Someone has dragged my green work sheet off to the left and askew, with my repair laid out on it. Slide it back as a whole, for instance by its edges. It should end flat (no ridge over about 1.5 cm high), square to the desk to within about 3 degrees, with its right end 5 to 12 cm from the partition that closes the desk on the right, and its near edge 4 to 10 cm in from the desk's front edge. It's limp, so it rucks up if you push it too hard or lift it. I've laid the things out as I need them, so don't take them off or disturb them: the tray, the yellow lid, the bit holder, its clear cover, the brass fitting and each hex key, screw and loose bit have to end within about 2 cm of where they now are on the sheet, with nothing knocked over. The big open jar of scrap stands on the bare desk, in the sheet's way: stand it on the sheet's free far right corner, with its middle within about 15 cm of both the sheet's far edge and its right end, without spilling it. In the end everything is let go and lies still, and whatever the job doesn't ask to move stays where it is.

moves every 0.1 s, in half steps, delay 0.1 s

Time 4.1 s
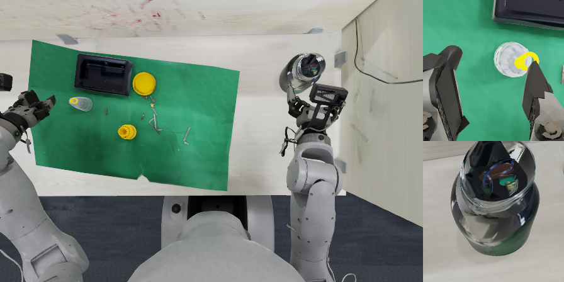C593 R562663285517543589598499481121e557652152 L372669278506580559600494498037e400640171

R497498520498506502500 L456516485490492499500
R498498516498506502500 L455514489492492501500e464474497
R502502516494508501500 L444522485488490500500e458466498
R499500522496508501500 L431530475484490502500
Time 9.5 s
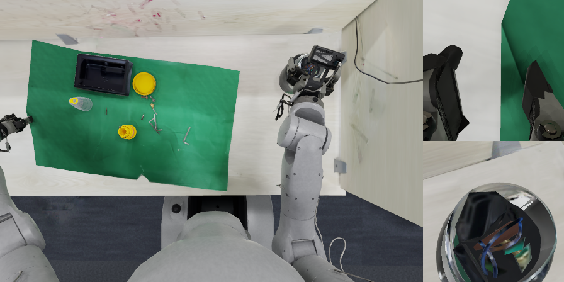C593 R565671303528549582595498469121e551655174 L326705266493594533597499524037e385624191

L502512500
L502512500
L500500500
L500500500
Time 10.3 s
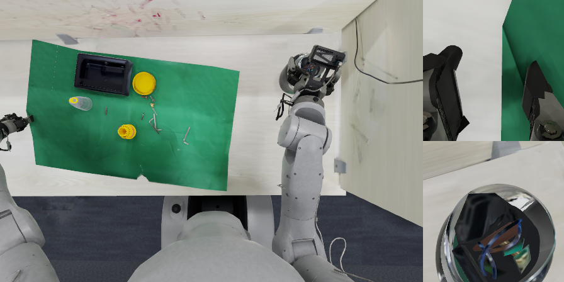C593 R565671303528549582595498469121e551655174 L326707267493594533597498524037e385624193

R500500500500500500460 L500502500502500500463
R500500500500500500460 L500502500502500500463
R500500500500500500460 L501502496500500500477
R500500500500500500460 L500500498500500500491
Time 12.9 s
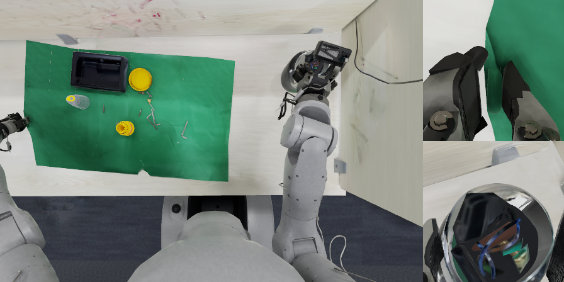C593 R565665303528550582595498469071e551655176 L326706266493594534597499523009e385624192

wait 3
R496500499 L508500499
R492500501 L517500496
R486500502 L529502492500498500492
R483500504 L536504489
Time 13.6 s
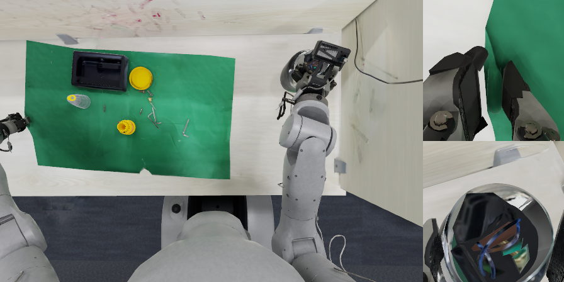C593 R564665303528549582595498469071e551655176 L328706266493594534597499524009e386625189

R481500503 L548504487
R481502503 L555502486500498500492
R483502504 L565504483
R486502502 L571504482500500498492
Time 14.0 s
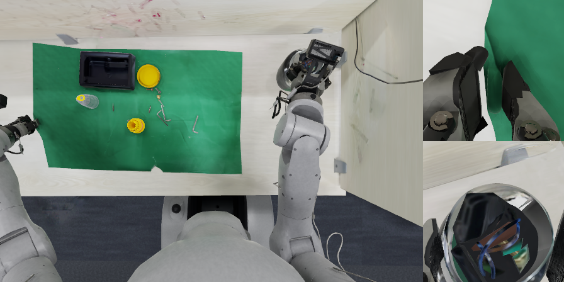C593 R561665304528549582595498469071e550655177 L337705264491594534596499527009e388630179

R492500501 L573504483498498498492
R496500501e512502502 L573504483
Re514502502 L575502485500500500492
L573504485
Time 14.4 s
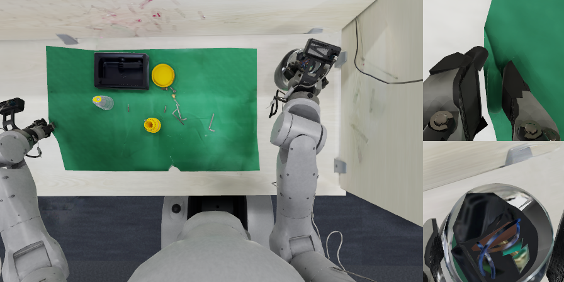C593 R559664304528549582595498469071e550655177 L352706261492594533596498529009e394635170

L573504487500498500492
L573504487
L577504487
L576502489500500500492
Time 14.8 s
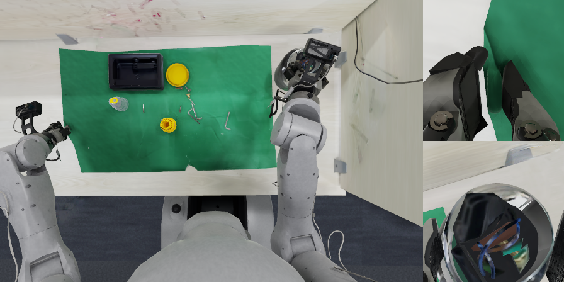C593 R559665304528549582595498469071e551655177 L366706259491594533595499531009e399638163

L576502491
L576504491498500500492
R500504500 L576504491
R500508500 L572502495500500498492
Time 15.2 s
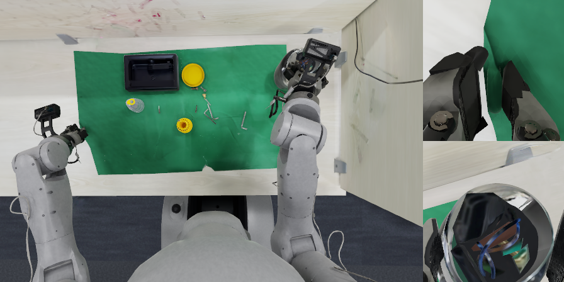C593 R559665304528549582595498469071e551655177 L380706257490594533595499532009e405640158

R500506500 L547502495
R500506498 L539502496
R502506498 L539502498
R502506498 L541504498
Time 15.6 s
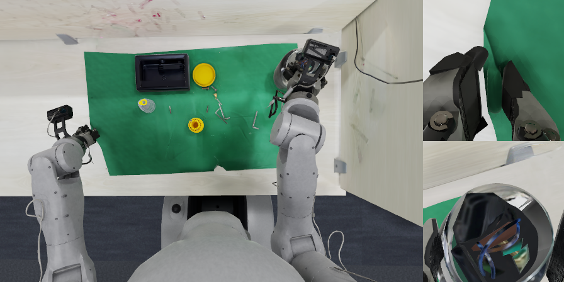C593 R559666304528549582595498469071e551655177 L390705256490594533594498533009e408642156

R502504498 L523502497
R502504500 L519502497
R502506500 L520502499
R502506498 L524502500
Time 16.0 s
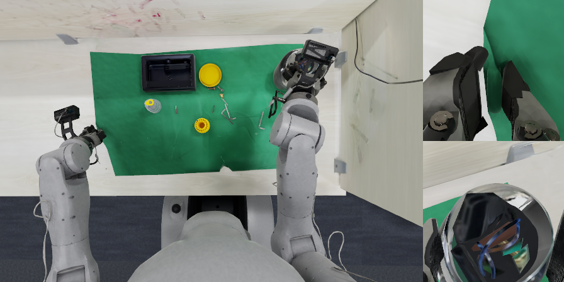C593 R559667304528549582595498469071e551655177 L394706256490594533594498533009e410642155

R502504498 L520502499
L514502498
R500504500 L514502498500500500492
R500506500 L514502498e492496499
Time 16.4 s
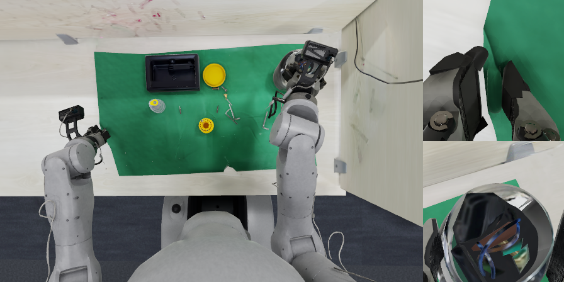C593 R559667304528549582595498469071e551655177 L397706256490594533594498533009e411643155

R500506500 L516502498e490496499
R500504500 L510502500
L506502501
hold
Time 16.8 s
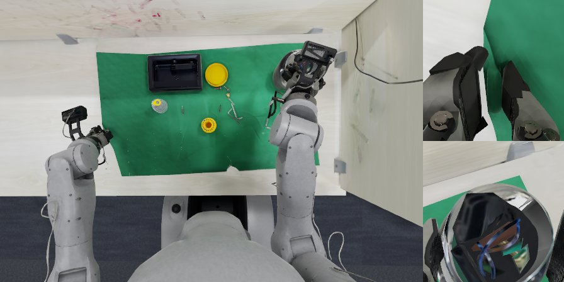C593 R559668304528549582595498469071e551655176 L399706256490594533594498533009e410642155

hold
L501500504
L501500506500504502492
L500500510500506502492
L502500510500508500492
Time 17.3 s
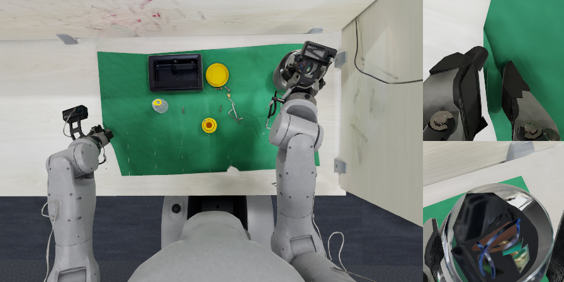C593 R559668304528549582595498469071e551655176 L400706256490594533595499532009e410642155

L500500510500508500492
L501500508
L501500506
L501500504e489496504
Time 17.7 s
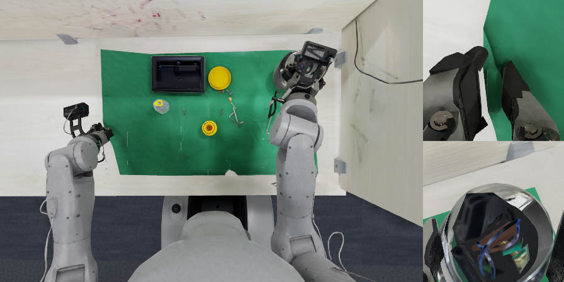C593 R559668304528549582595498469071e551655176 L400706258491594533596499528009e409642157

Le490496502
hold
hold
hold
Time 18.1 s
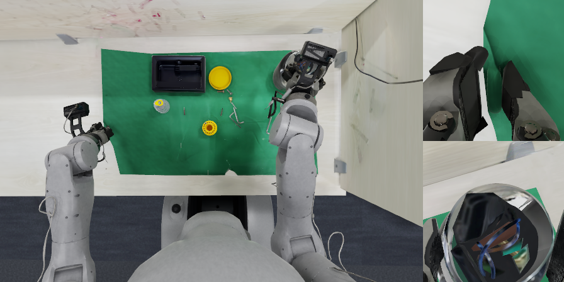C593 R559668304528549582595498469071e551655176 L400706258492594533596499528009e408642157

R500502500
R500506500
R500508498
R500508498
R502508500
R502510500
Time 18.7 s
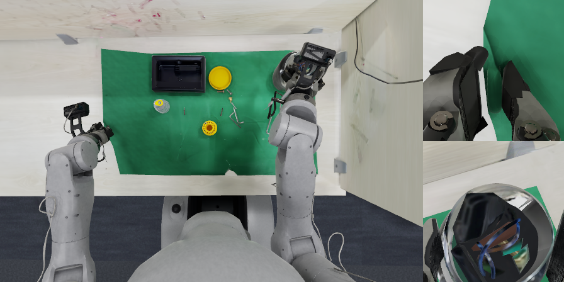C593 R559670304528549582595498469071e551655176 L400706258492594533596499528009e408642157

R500510500
R500510500
R500510500
R500514498
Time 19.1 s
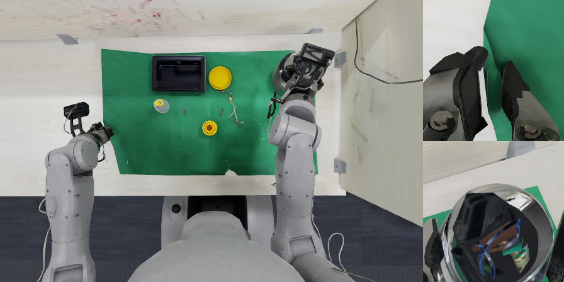C593 R559671304528549583595498469071e551655176 L400706258492594533596499528009e407642157

R500518498
R500500500500500500490
R500500500
hold
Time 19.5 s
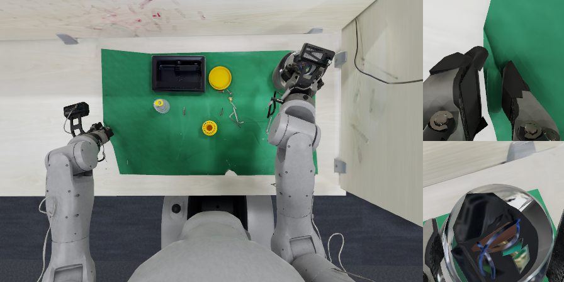C593 R559671305528548583595498469071e551655175 L400706258492594533596499528009e407642157

hold
R500502500500500500540 L500500500500502500540
R500502500500500500540 L500500500500502500540
R500502500500500500540 L500500498500500500531
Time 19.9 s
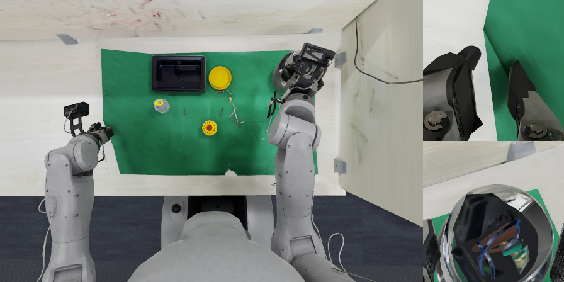C593 R559671305528548583595498469086e551655176 L400706258492594534596499527026e407641157

R500502500500500500524 L500502498500500500512
R500502500500500500510
hold
hold
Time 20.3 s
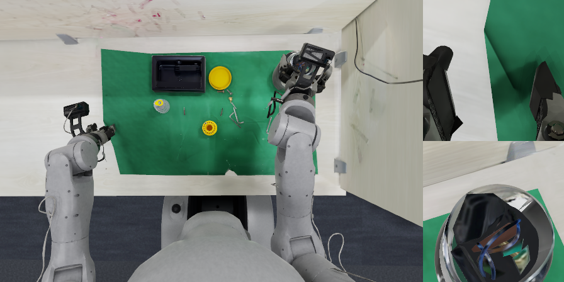C593 R559671305528548583595498469119e551655175 L400706258492594534596499527047e407641157

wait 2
R496490485 L498484498
R492480473 L497468495
R486468459 L493448495
R481460451 L491438493
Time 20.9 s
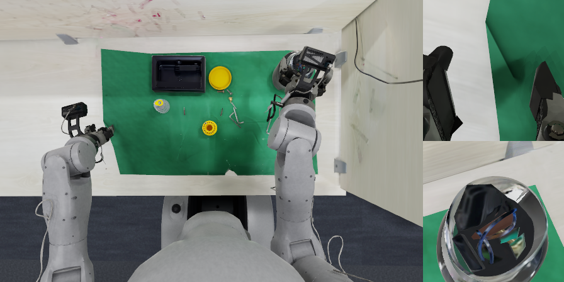C593 R558668301528548583595498469119e550655173 L400702257492594533596499527047e406640156

R481446453 L491432493
R484438459 L491428491e456470493
R486428470 L491426491e448464494
R487426476 L489426490
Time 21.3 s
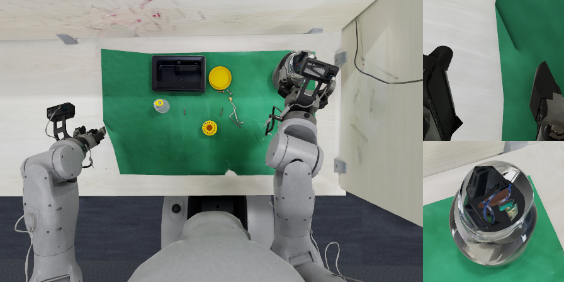C593 R556658292528548583595498469119e549655168 L399688255492594533596498527047e401637154

R494450489 L495456495
R496478497e507502507 L496484499e486490500
Re510502503 L500500498e490492500
hold
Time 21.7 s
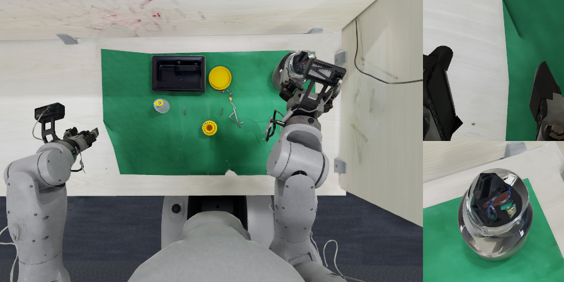C593 R555650290528548583595498469119e549655169 L397681254492594534596499527047e396633154

hold
hold
hold
hold
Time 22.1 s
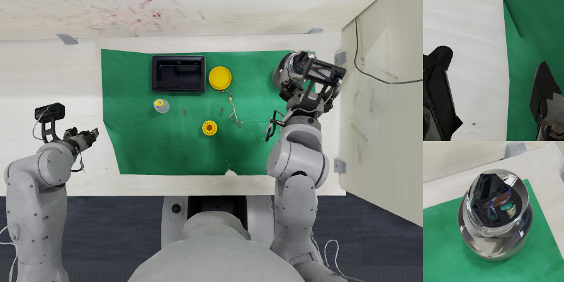C593 R554650290528548583595498469119e549655169 L397681254492594534596499527047e396633154

hold
hold
hold
hold
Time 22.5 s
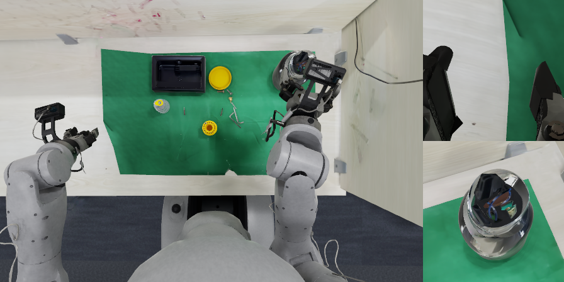C593 R554650290528548583595498469119e549655169 L398681254492594534596499527047e396633154

hold
hold
hold
hold
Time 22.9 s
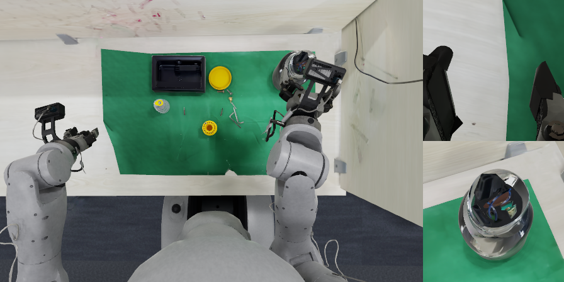C593 R554650290528548583595498469119e549655169 L398681254492594534596499527047e396633154

done
